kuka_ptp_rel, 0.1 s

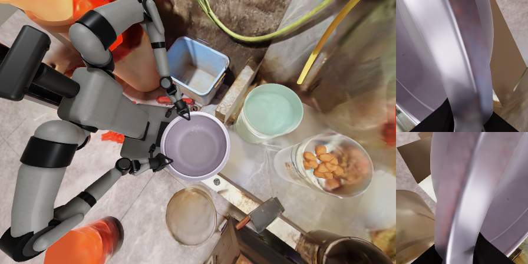R joints -49 82 -117 -133 -58 40 -6, 218 -182 312, 58 18 -80, 60 56 57, 16. L joints -58 63 -113 -120 -52 21 -4, 268 94 295, 43 -48 -76, -34 69 -63, 14. Camera 465 -149 1063, -16 21 -97, 98 17 -12

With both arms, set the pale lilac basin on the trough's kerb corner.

R: PTP_REL {A1 0.34, A2 -0.23, A3 0.16, A4 0.14, A5 0.00, A6 0.19, A7 -0.07}
R: GRIP(0.0)
L: PTP_REL {A1 0.35, A2 -0.18, A3 0.10, A4 0.35, A5 -0.02, A6 -0.03, A7 0.16}
L: GRIP(0.0)
